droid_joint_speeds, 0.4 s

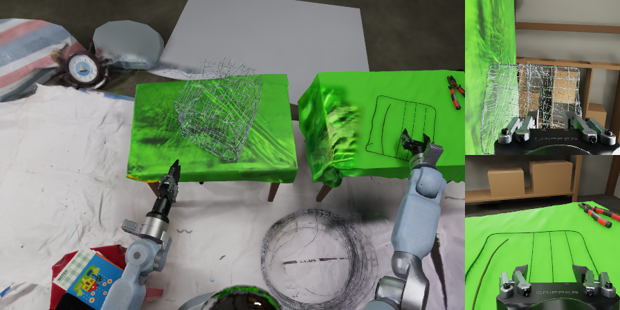R joints -32 54 36 52 25 -24 -8, 696 -650 66, 84 -27 -47, -30 -95 0, 66. L joints 80 -61 -24 -123 -118 -7 -11, 506 188 196, 97 -24 -10, 12 4 99, 36. Camera 64 11 1231, 42 1 -91, 0 -100 0

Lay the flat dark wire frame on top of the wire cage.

[0.00, -0.02, -0.04, 0.00, 0.04, 0.01, 0.01, 0.36, 0.00, 0.00, 0.00, 0.00, 0.00, 0.00, 0.00, 0.65]
